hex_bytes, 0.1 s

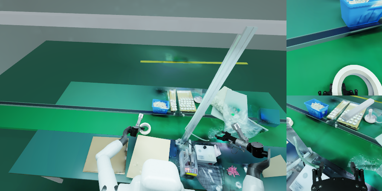R 635 970 473, -36 61 71, 90 1 44, 71. L -13 1227 678, 22 76 61, 94 -1 -33, 26. Camera 1248, 1 73 68, 100 -1 0

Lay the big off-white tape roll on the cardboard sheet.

80080080080080080000081D7FF7EF7FD80A800FFF
